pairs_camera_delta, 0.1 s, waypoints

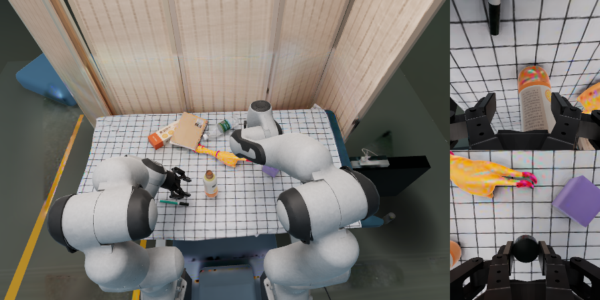R 125 29 1205, 1 55 83, 100 -1 0, 27. L -166 167 1209, 63 36 68, -2 -87 49, 60. Camera 1219, -1 -56 -83

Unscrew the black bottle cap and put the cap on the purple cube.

R: position x=+46 y=-5 z=+28 rotation rx=-0.2 ry=+8.5 rz=+11.9 grip=-27 | L: position x=-22 y=+20 z=+0 rotation rx=-0.9 ry=-12.5 rz=+13.2
